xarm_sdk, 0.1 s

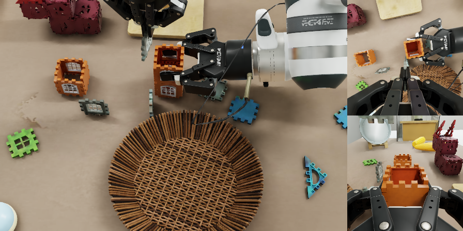R 568 38 78, 3 98 -17, 100 -3 0, 55. L 542 65 210, 10 -2 -99, -22 -98 -1, 6. Camera -7 2 867, 50 2 -86, 4 -100 0
right.set_servo_cartesian([567.9, 38.2, 77.7, -178.5, -80.0, 87.0])
right.set_gripper_position(538)
left.set_servo_cartesian([542.3, 65.2, 209.6, -179.7, -5.9, -12.6])
left.set_gripper_position(56)

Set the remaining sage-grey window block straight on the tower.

right.set_servo_cartesian([567.9, 38.2, 77.7, -177.9, -80.0, 86.5])
right.set_gripper_position(159)
left.set_servo_cartesian([542.0, 50.5, 209.4, -179.9, -6.3, -35.4])
left.set_gripper_position(0)
